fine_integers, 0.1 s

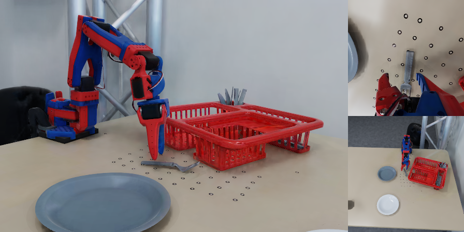R 238 -36 30, 22 -4 -97, -33 94 -12, 41. Camera 511 -480 219, -47 85 -23, 87 49 5
23845,-3618,3049,-5139,28799,-1178,4103

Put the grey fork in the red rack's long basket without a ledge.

23772,-3772,1879,-5157,28783,-1176,4062
